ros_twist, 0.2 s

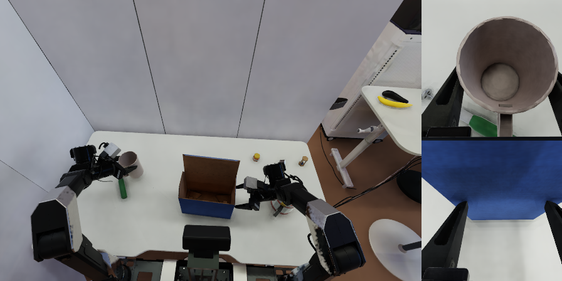R 267 -114 112, 7 82 -57, 100 -10 -2, 76. L 380 342 136, 68 -46 -57, -57 -82 -1, 73. Camera -45 -3 853, 62 1 -78, 5 -100 3

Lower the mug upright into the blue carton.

right_twist: {linear: {x: -0.015, y: 0.085, z: -0.002}, angular: {x: -0.01, y: 0.01, z: -0.32}}
right_gripper: {position: 0.076}
left_twist: {linear: {x: -0.137, y: -0.046, z: 0.001}, angular: {x: -0.03, y: 0.00, z: -0.33}}
left_gripper: {position: 0.032}
